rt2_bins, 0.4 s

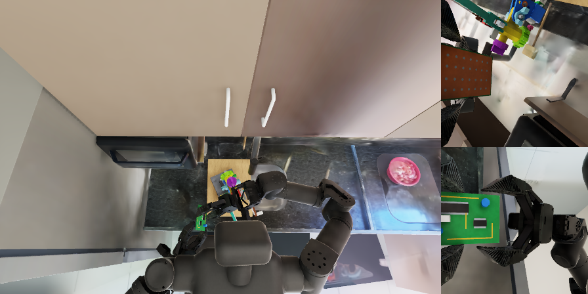R 192 135 301, -33 84 -43, 3 47 88, 70. L 171 127 305, 86 -49 16, 10 48 87, 83. Camera 77 58 1347, 39 -1 -92, 0 -100 1

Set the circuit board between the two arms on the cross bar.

0 125 96 146 113 142 119 179 130 139 112 138 124 124 60
